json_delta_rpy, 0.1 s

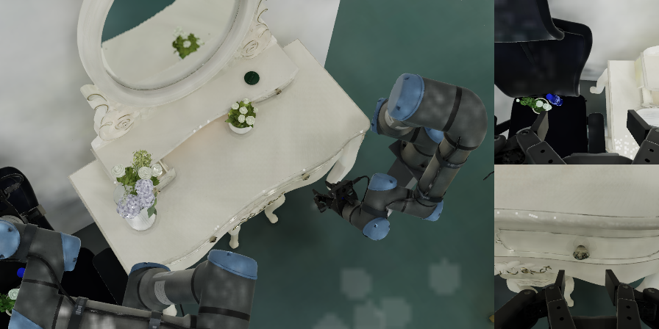R 101 -203 114, 79 0 -61, 0 -100 0, 49. L 371 630 566, 46 1 -89, 2 -100 0, 88. Camera -274 375 1902, 31 -22 -93, -57 -82 0

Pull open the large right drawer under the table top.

{"right": {"position": {"x": 9.2, "y": 1.5, "z": -7.9}, "rotation": {"roll": 0.0, "pitch": 0.0, "yaw": -2.8}, "grip": 0.55}}
